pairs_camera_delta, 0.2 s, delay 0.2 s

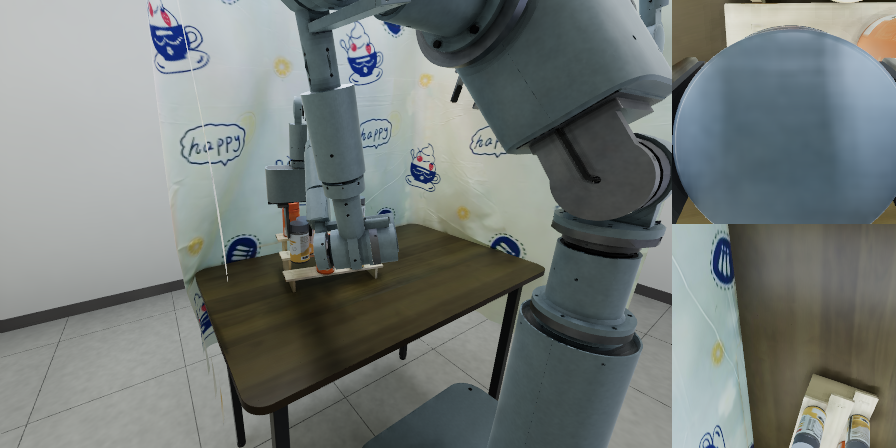R 443 -418 1007, -19 84 51, 48 53 -70, 88. L -100 18 791, -4 91 41, 95 -9 31, 51. Camera 430, 0 -95 -30

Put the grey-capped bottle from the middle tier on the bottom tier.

R: position x=+0 y=+0 z=+0 rotation rx=+0.1 ry=+0.1 rz=+0.0 grip=-1 | L: position x=+1 y=+20 z=+13 rotation rx=+0.0 ry=-0.2 rz=-0.3 grip=-8
